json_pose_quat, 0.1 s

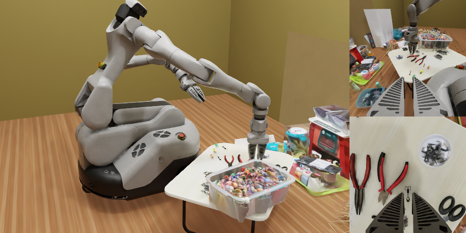R 438 -498 18, 0 1 -100, 92 -39 0, 21. L 380 -36 223, 18 -83 -53, -98 -21 0, 21. Base. Head -54 47. Camera -668 -1881 895, 40 85 -34, 90 -43 0
{"right": {"position": [0.438, -0.498, 0.018], "rotation": [0.003, -0.834, -0.551, -0.001], "gripper": 0.021}, "left": {"position": [0.380, -0.036, 0.223], "rotation": [0.302, 0.680, -0.551, 0.377], "gripper": 0.021}, "base": [0.000, 0.000, 0.000], "head": [-0.949, 0.824]}

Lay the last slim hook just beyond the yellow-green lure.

{"right": {"position": [0.439, -0.498, 0.019], "rotation": [0.002, -0.834, -0.551, -0.002]}, "left": {"gripper": 0.022}}
